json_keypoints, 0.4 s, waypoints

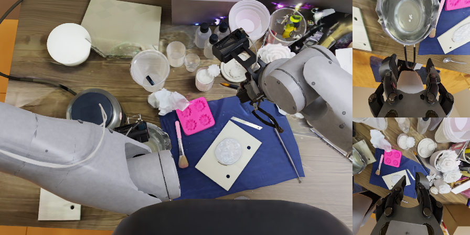R 475 -116 161, 26 22 -94, 64 -77 0, 23. L 262 79 126, 8 2 -100, 30 -96 1, 71. Camera 181 25 992, 25 1 -97, 5 -100 0
{"right": {"points": [443.3, -142.5, 274.0, 461.0, -99.8, 161.1, 488.6, -133.2, 161.1]}, "left": {"points": [251.6, 76.8, 246.0, 275.2, 35.5, 126.9, 248.4, 122.2, 126.1]}}

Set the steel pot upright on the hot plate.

{"right": {"points": [443.6, -142.7, 274.3, 461.3, -99.9, 161.4, 489.0, -133.6, 161.4]}, "left": {"points": [252.1, 79.7, 245.4, 275.7, 39.9, 125.8, 248.6, 126.1, 126.0]}}
